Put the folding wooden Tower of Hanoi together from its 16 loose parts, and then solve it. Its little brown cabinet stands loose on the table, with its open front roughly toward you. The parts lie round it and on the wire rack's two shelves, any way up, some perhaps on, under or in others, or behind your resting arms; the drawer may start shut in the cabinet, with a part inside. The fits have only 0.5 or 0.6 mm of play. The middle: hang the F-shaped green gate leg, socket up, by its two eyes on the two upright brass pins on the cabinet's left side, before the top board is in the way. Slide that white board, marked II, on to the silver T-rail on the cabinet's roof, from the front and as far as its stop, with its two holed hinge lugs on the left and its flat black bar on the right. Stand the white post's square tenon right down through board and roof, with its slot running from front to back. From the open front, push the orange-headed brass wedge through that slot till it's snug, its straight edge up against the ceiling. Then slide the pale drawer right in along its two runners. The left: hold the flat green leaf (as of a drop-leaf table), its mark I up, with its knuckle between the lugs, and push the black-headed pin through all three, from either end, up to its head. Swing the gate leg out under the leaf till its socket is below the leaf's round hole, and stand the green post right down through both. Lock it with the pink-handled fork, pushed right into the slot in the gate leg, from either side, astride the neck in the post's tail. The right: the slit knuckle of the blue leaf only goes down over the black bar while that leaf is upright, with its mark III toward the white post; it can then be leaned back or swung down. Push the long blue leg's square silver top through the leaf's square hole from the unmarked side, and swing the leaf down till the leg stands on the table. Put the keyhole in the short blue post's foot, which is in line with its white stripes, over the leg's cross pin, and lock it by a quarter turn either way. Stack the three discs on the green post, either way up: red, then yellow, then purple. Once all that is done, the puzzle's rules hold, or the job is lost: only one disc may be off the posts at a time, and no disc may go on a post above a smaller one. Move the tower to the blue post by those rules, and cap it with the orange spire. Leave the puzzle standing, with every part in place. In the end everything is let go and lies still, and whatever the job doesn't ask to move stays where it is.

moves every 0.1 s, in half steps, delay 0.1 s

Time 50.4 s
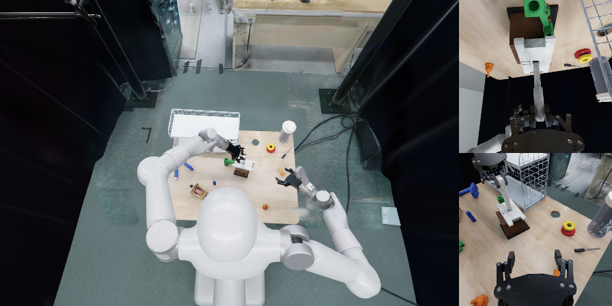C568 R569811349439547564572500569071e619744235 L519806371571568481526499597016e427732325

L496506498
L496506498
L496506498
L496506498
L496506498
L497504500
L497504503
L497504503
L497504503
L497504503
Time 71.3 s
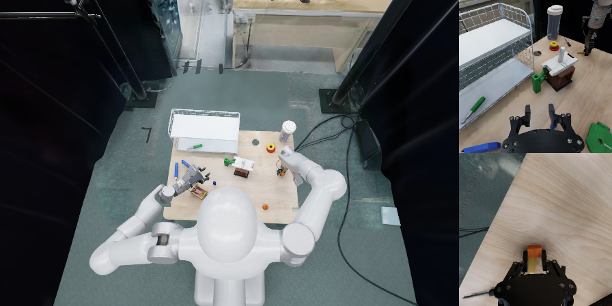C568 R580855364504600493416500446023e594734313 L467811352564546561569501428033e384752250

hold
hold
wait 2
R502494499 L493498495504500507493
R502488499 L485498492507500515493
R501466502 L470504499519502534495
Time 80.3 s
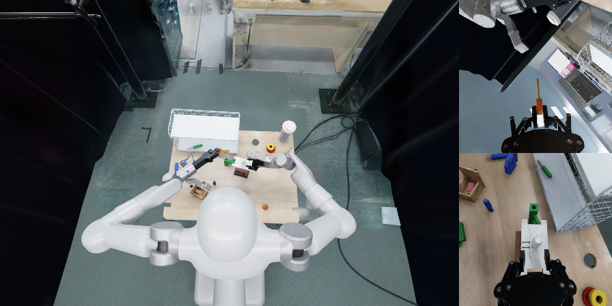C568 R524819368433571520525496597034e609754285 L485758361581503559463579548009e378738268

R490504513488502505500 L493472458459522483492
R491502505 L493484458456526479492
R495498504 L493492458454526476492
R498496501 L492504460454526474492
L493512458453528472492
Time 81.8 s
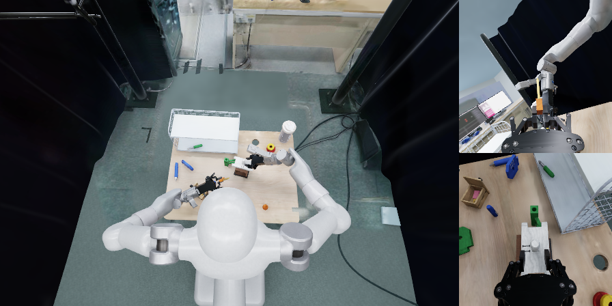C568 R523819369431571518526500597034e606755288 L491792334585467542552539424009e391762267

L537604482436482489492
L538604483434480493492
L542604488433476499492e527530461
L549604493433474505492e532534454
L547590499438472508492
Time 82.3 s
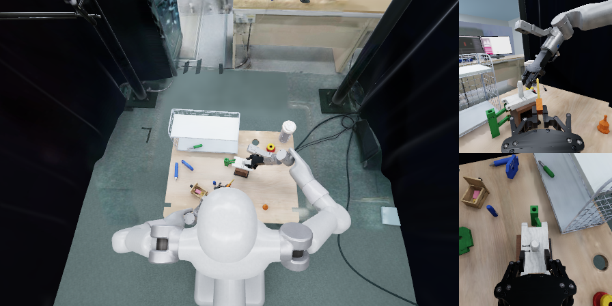C568 R523819369431571518526500597034e606755288 L500820333571500571571492430009e399770263

L545578506445472510492
L540564516454470513492
L539556522457470518492
L533546532468470524492
L527538540479470528492
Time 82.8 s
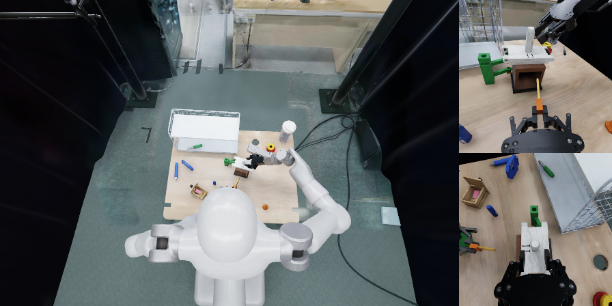C568 R523819369432571518526500597034e606755288 L508839338544543579590482459009e411778260

L522524544492476528492e585536504
L521516543499482524492e579528503
L513510531503488516492
L511504522506494510492
L505502512504498505491
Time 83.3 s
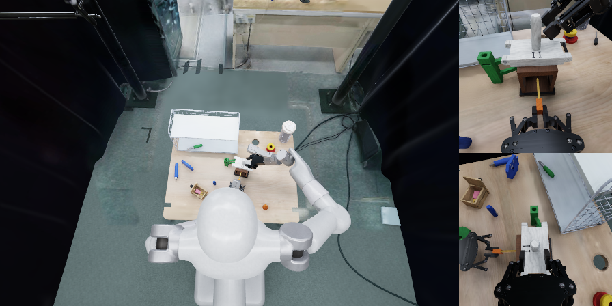C568 R523819369432571518526500597034e606755288 L511844348522550584597500474010e427785262

L506500500
hold
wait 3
R490512503
R480522507
R472528508
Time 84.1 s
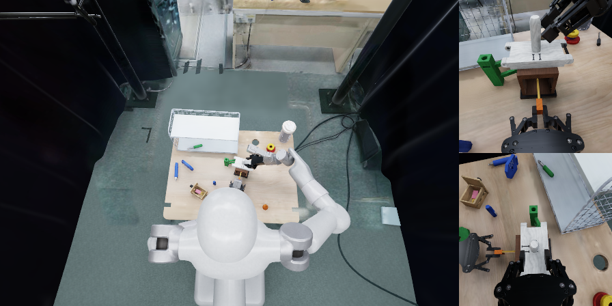C568 R521821370432571518526500597034e605756289 L512844348522550584597500474010e428785262

R472526508
R478520505
R484512503
R493506501503500500466
R497502500503500500466
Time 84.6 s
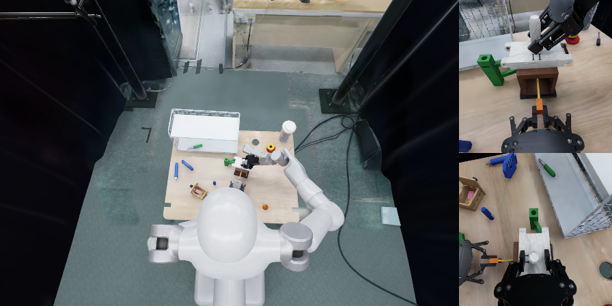C568 R517825371432570519526499597023e601758291 L512844348522550584597500474010e428785262

R497502497500500500478
R500502500499500498485
R500502500500500500485
R500502500500500500485
R500506497
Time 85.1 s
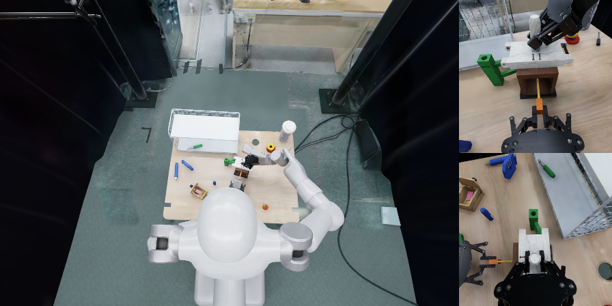C568 R517825371432570519526499597017e601758291 L512844348523550584597500474010e428785262

R500508497
R500506500
R502506499
R500506497
R500506497
R502506499
R502506499
R502506499
R500506497
R500506497 L501500504
R502506499 L502498509
R502506499 L502498512
R502506499 L503496513
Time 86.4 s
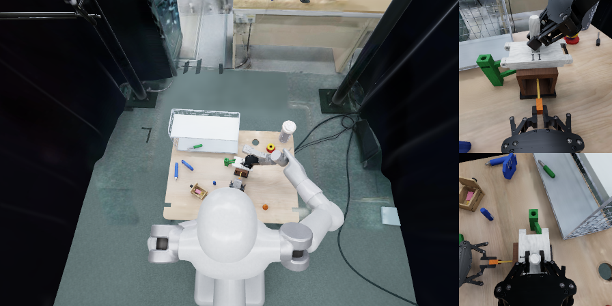C568 R517825371431570519526499597017e601758291 L512844348523550584597500474010e428785263

R502506499 L502498514
R500506497 L502496514
R500506497 L502496514501500502491
R502506499 L505496515
R502506499 L505498515
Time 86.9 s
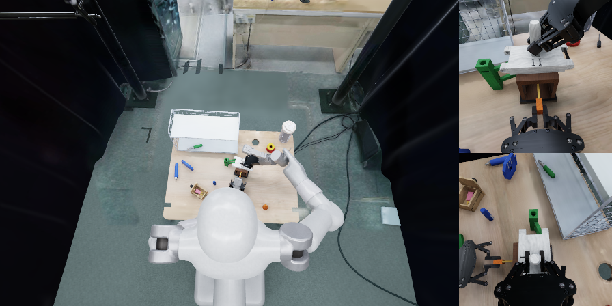C568 R517825371431570519526499597017e601758291 L513843351523550584596500474010e429785264

R502506499 L503498513
R500506497 L503498513
R502506499 L502496512
R502506499 L502496512
R502506499 L502498512
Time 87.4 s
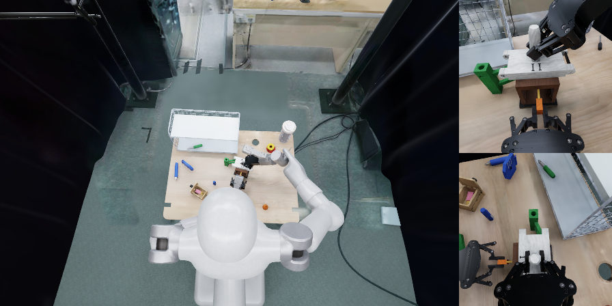C568 R517825371431570519526499597017e601758291 L513843353523549584596500474010e430785266

R500506497 L502498514
R502506499 L502500514
R502506499 L503498516
R502506499 L503498513
R502506499 L503498513
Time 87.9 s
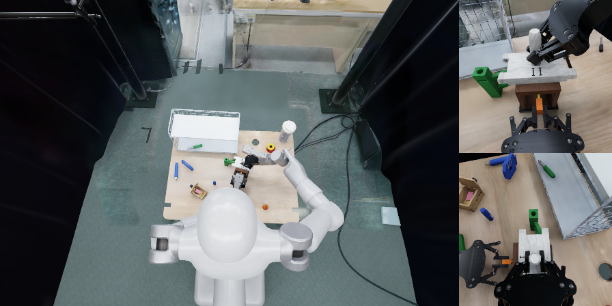C568 R517825371431570519526499597017e601758291 L514842356523549584596500474010e431785267

R502506499 L502500512
R500506497 L503498513
R502506499 L503498513
R502506499 L505498515
R502506499 L505498512
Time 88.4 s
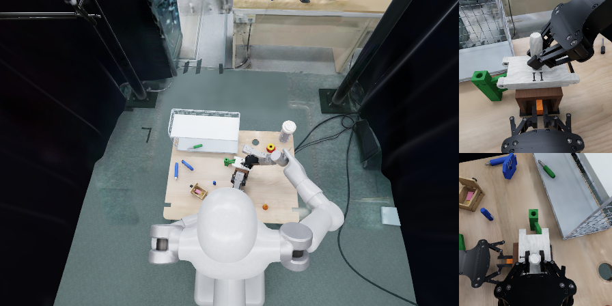C568 R517825371431570519526499597017e601758291 L515843358523550584597500474010e432785268

R502506499 L505498512
R502506499 L505498512
R502506499 L505498515
R502506499 L503498510
R502506499 L502498506
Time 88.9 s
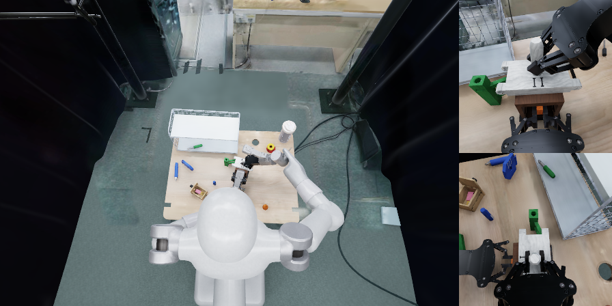C568 R517825371431570519526499597017e601758291 L515842361523549584597500474010e434785270

R500506497
R502506499
R502506499
R502506499
R502506499
R502506499
R502506499
R502506499 L503498503502500499508
R502506499 L502496506
R502506499 L502496509
R502506499 L503496510
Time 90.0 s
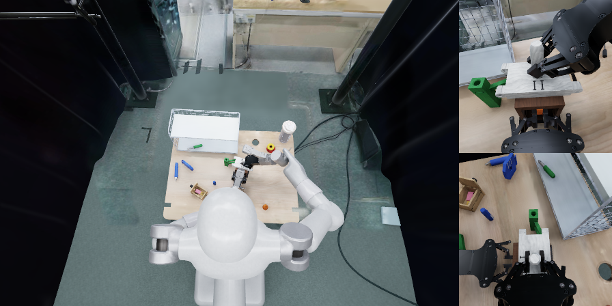C568 R517825371431570519526499597016e601758291 L516842362523549584597500474010e434785270

R502506499 L503496510
R502506499 L503496510
R500506497 L505496512
R500506497 L503496513
R499506496 L502496509
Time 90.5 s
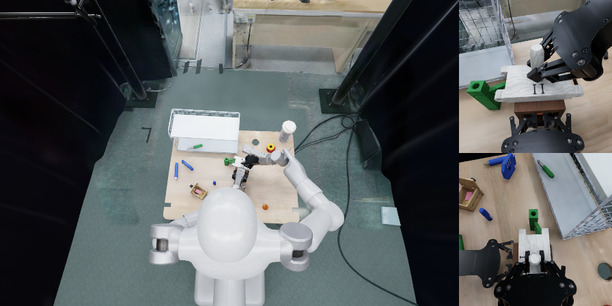C568 R517825372432570520526499596016e601758291 L516842364523549584597500474010e435785272

R498506494 L501496507
R498506491 L500496506
R498506491 L501496504
R498506491 L500496503
R498506491 L500496503
R498506491 L498496504
R498506491 L498496504
R498506491 L500496503
R498506491 L500494506
R498506491 L499494508
R498506491 L501494510
R498506491 L501494510
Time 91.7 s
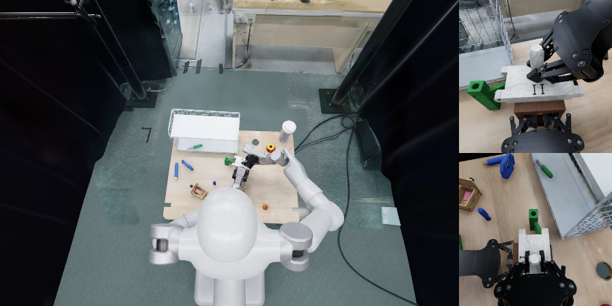C568 R518825372432570520527498596017e601758291 L517842364523550584596500474010e435785272

R497506490 L501492510
R497506490 L499492508
R497506490 L499494508
R497506490 L498494507
R497506490 L498492507
R497506490 L498494507
R497506490 L498494507
R495506488 L498494507
R495506488 L498494504503500500490
R497506490 L496492501
R497506490 L496492501503500500518
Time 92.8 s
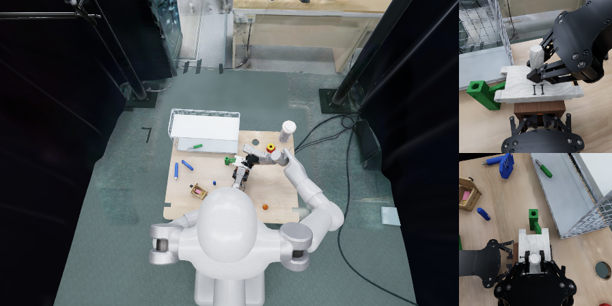C568 R518825372432570520527498596017e601758291 L517842364523550584596500473009e436785272

R497506490 L497492503503500500518
R496506493 L498494504502498499514
R496506493 L497498503
R496506493
R496506493
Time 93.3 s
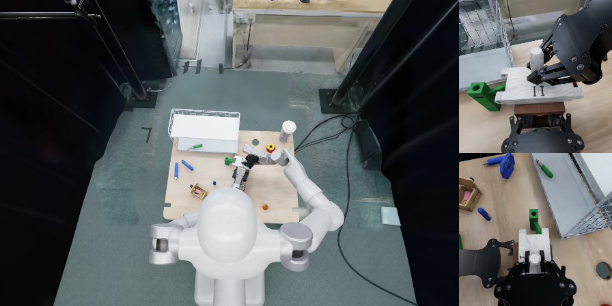C568 R518825372432570520527498596017e601758291 L517841364523549584596500474025e435785272

R496506493
R496506493 L496494495
R496506493 L494492490
R498506491 L492480472
R498506491 L491472458
R499506493 L497470444501520507500
R500506494 L504470436499538514500
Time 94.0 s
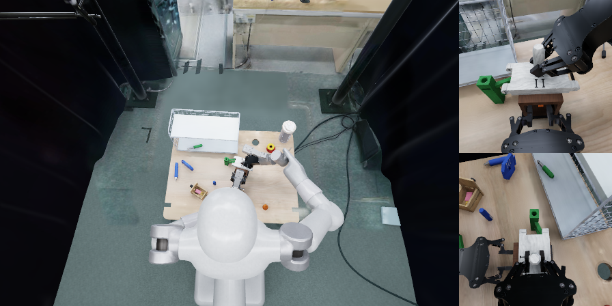C568 R517825372431570519526499596017e601758291 L515836357526549583595502470026e428783270

R500506494 L499492438496560527500
R500506494 L507494447497576534500
R500506494 L485496460498574538500e415444554
R500506494 L471494467499568535500e426440552
R500506494 L455500475499560535500
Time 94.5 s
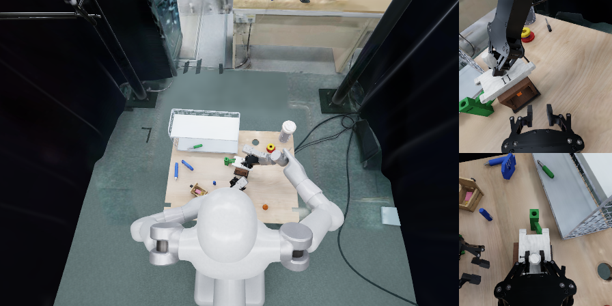C568 R517825372431570519526499596017e601758291 L515834343554563556557522421026e408772279

R500506494 L445500481499556535500
R500506494 L434500488499550535500
R500506494 L427502491498546538500
R500506494 L417502495498544541500
R500506494 L409498498498542538500
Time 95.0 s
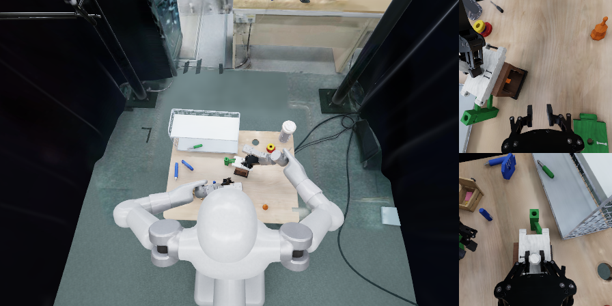C568 R517825372431570519526499596017e601758291 L499835338551581529507530405026e396755292

R500506494 L396498502497538539500e474436525
R500506494 L391498501495536544500e480442520
R500506494 L384496499492532543500
R500506494 L377492497491530545500
R500506494 L367498489486526546500
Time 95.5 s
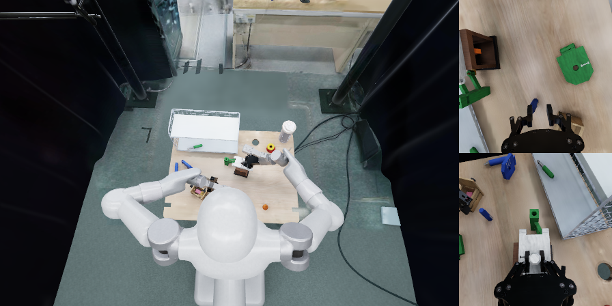C568 R517825372431570519526499596017e601758291 L472834337523597510465518408026e392741298

R500506494 L367502482484522546500
R500506494 L401528482489514533500
R500506494 L439548484493506519500e504514499
R500506494 L470548483494502508500e507526496
R500506494 L490538488
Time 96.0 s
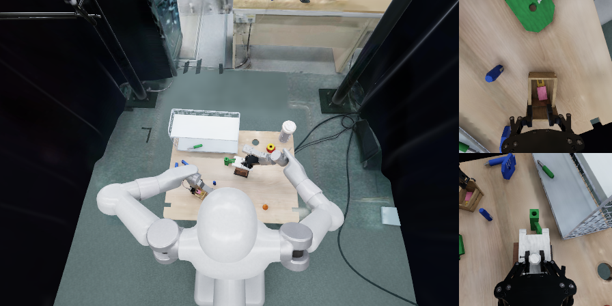C568 R517825372431570519526499596017e601758291 L451840333500600500452500412026e391735300

R500506494 L498520494
R500506494 L496508495
R500506494 L496504498
R500506494 L496504498
R500506494 L497502497
R500506494 L496502495
R500506494 L496502495
R500506494 L496502495
R502506496 L497502497
R500506494 L496502498
R500506494 L496502498
R500506494 L496502495
R500506494 L496502495
R502506496 L496502498
R500506494 L496504498
R500506494 L496504498
R500506494 L496502495
R500506494 L497502497
R500506494 L497502497
R500506494 L496502498
R500506494 L496502498
R500506494 L496502498
R502506496 L496502498
R500506494 L496502498
R500504494 L497502497
R500506494
R502506496
R502506496 L499504498
R502506496 L502508499
R502506496 L503512497
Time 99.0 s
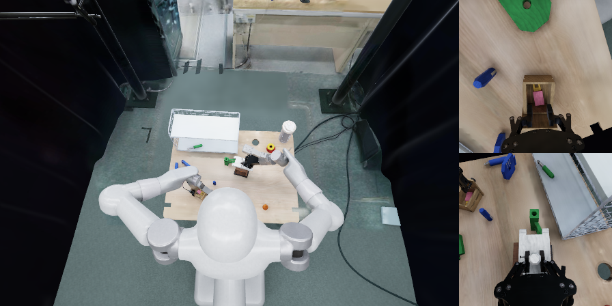C568 R517825371431570519526499597017e601758291 L451844333500600500452500412026e392737300

R500504494 L506512498
R500504494 L503510497
R502506496 L504508499
R500506497 L503510500
R500506497 L503510500
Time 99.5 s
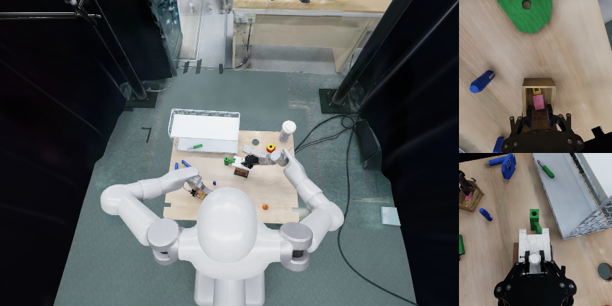C568 R517825371431570519526499597017e601758291 L452846333500600500452500412026e392739301

R502506496 L500510500
R502506496 L502512499
R500506497 L502508499
R500504497 L502508499
R502504496 L502510499
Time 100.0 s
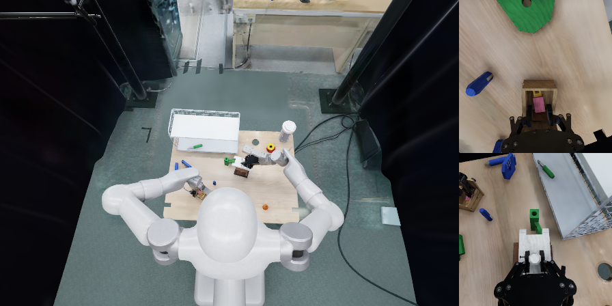C568 R517825371431570519526499597017e601758291 L452848333500600500452500412026e393740301

R502506496 L500500500
R500506497 L500500500
R500506497
R502504496
R502504496
R500506497 L503498500499500498494
R500506497 L503500500499500498494
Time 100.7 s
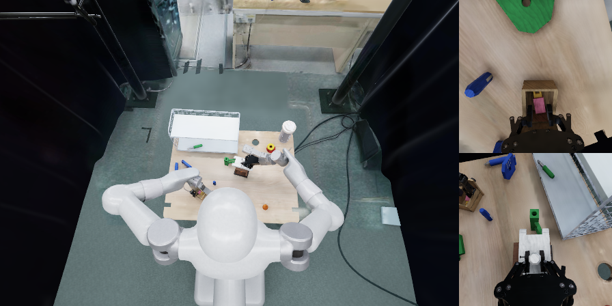C568 R517825371431570519526499597017e601758291 L452848332500600499452500412024e393740301

R502506496 L501504502
R502506496 L500508500
R500504497 L502510499
R500504497 L502512499
R502506496 L504512499
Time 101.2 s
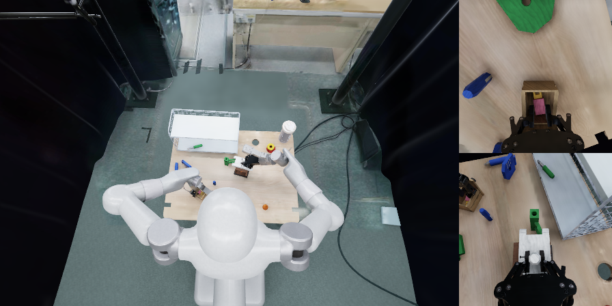C568 R517825371431570519526499597017e601758291 L452850333501600499452500412020e394741301

R502506496 L503508497
R500506497 L502508499
R500504497 L500512500
R502504496 L502510499
R502506496 L502510499
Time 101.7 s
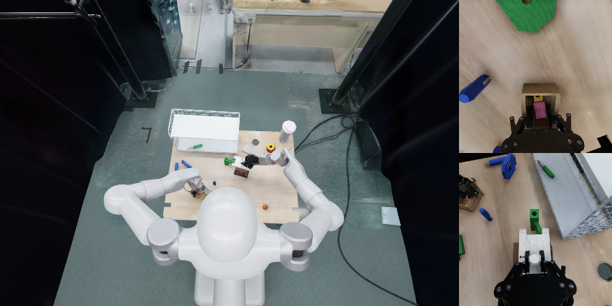C568 R517825371431570519526499597017e601758291 L452852333501600499452499412020e394742301

R500506497 L502510499
R500504497 L502510499
R502504496 L502506499
R502506496 L500500500
R500506497
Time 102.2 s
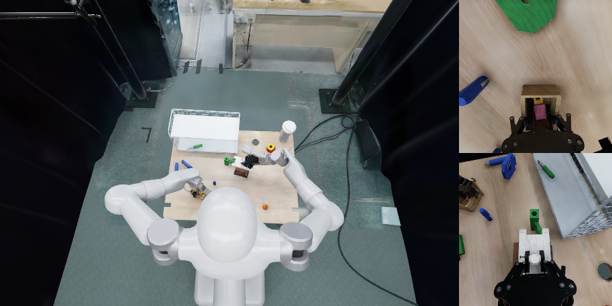C568 R517825371431570519526499597017e601758291 L452853333501600499452499412021e395742301

R500504497 L500498500
R502504496
R502506496
R500506497
R500504497
R502504496 L500500500500500500506
R502506496 L500500500500500500506
R500506497
R500504497
R502504496
R502506496
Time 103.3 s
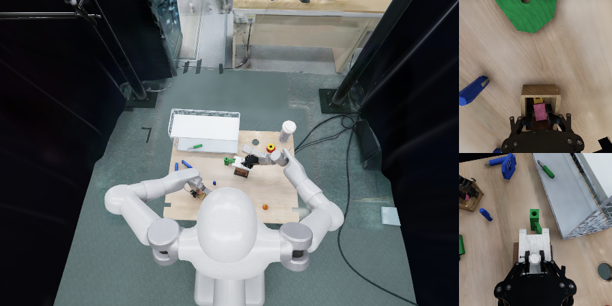C568 R517825371431570519526499597017e601758291 L452853333501600499452499412026e395742301

R500506497 L500504500
R500504497 L500506500
R502504496 L500508500
R502506496 L502510499
R500506497 L502506499
R500504497 L500500500
R502504496
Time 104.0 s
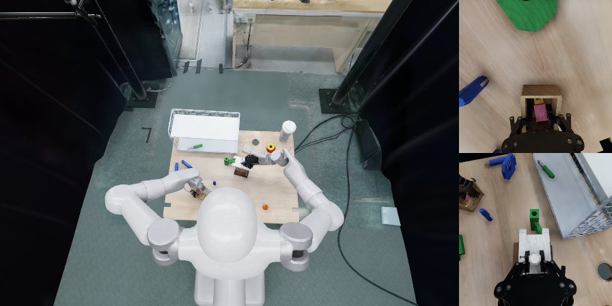C568 R517825371431570519526499597017e601758291 L451853333501600499452500412026e395742301

R502506496
R500506497
R500504497 L500500500500500500474
R502504496 L500500500500500500474
R502506496 L500502500500500500482
R500506497 L500502500500500500482
R500504497 L500502500500500500482
R502504496
R502506496
R500506497
R500504497
R502504496
R502506496
R500506497
R500504497
R502504496 L500494500
R502506496 L500486500
R500506497 L498464501
